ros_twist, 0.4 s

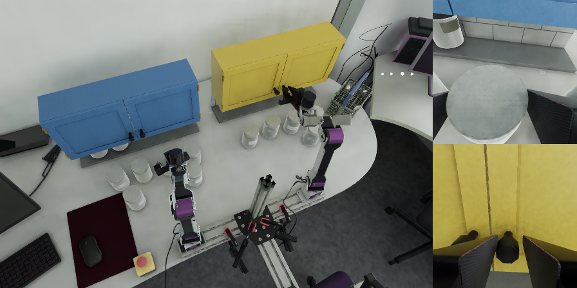R 494 -411 210, 99 -3 -13, -3 -100 0, 33. L 396 275 97, 80 13 -59, 16 -99 0, 77. Camera -294 315 1273, 49 -21 -85, -38 -92 1

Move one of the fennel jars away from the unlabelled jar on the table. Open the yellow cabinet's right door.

right_twist: {linear: {x: 0.001, y: 0.001, z: 0.002}, angular: {x: 0.00, y: -0.01, z: 0.01}}
right_gripper: {position: 0.000}
left_twist: {linear: {x: 0.000, y: 0.001, z: 0.000}, angular: {x: 0.00, y: 0.00, z: 0.00}}
left_gripper: {position: 0.036}
